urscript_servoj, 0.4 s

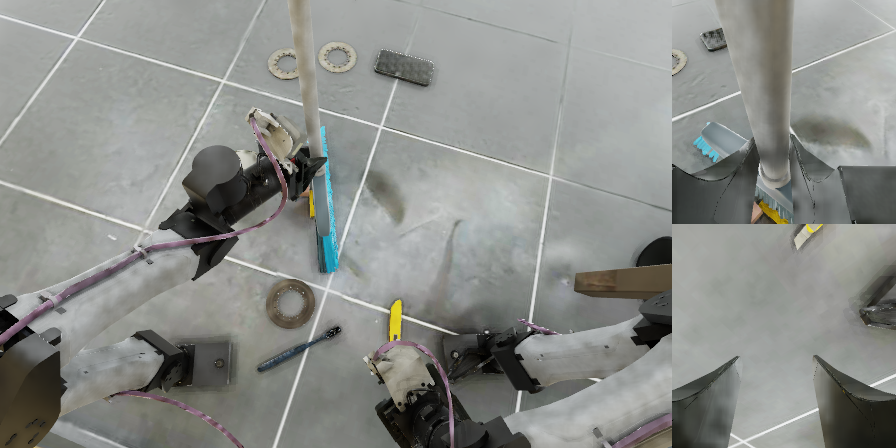R joints 117 76 58 -71 15 83, -86 -120 117, 21 14 -97, 55 -84 0, 52. L joints -34 82 39 36 16 2, 336 30 197, 64 -76 -12, -76 -64 0, 21. Camera 30 21 737, 32 -3 -95, -3 -100 2
servoj([2.0358, 1.3195, 1.0140, -1.2383, 0.2541, 1.4557]) # right
rq_move(102) # right
servoj([-0.5952, 1.4362, 0.6778, 0.6332, 0.2767, 0.0350]) # left
rq_move(193) # left

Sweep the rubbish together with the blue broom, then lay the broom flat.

rq_move(101) # right
servoj([-0.4449, 1.3482, 0.6024, 0.6149, 0.4086, 0.0353]) # left
rq_move(255) # left
